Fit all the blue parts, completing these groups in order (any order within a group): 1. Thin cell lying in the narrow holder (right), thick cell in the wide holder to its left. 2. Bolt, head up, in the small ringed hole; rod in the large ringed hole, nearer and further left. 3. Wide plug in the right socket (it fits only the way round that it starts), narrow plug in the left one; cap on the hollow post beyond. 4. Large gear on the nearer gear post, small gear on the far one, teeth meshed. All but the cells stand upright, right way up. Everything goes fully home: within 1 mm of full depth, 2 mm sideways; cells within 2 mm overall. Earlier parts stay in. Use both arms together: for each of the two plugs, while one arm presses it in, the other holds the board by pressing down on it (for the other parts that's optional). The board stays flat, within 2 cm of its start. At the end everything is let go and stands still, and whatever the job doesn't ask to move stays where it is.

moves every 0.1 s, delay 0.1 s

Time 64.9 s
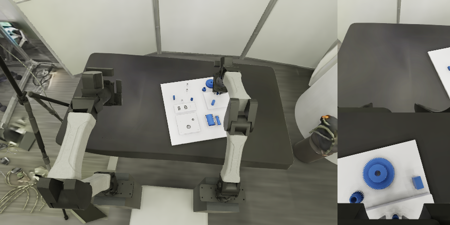C562 R569727401503591540600500492027 L439677362503566575600501495073

R502502500
R502502500
R502502499
R502502500
R501502499
R500502499
hold
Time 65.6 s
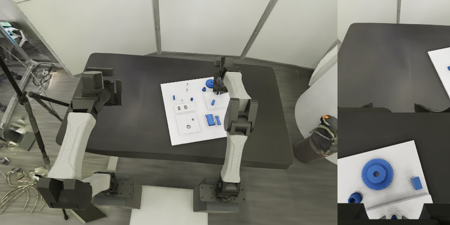C562 R569727401504591541600500492027 L439677362503566575600501495073

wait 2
R500501499499500501473
R500501499499500501473
R500501500499500501487
R500501499499500500491
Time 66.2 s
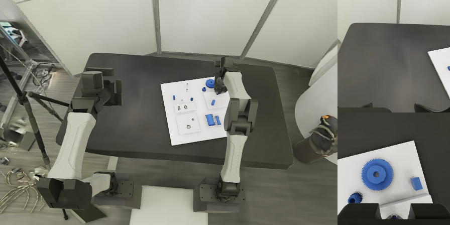C562 R569727401504591541600500492009 L439677362503566575600501495073

R500501499499500500491
R500501499499500500491
R500496499
R500491499
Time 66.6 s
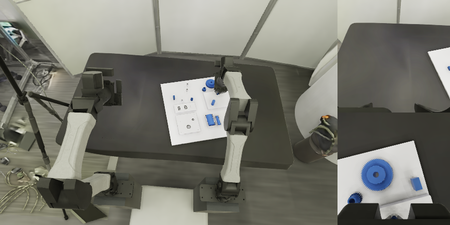C562 R569727401504592540600500492009 L439677362503566575600501495073

R500486500
R500482501
R500476501
R500472501
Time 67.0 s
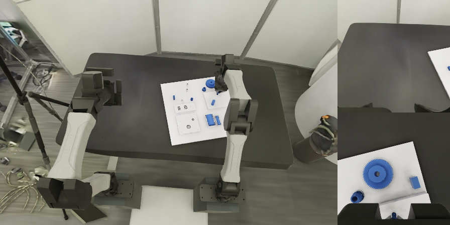C562 R569723400503592538600500492009 L439677362503566575600501495073

R500469502
R500469503
R500470502
R500471502
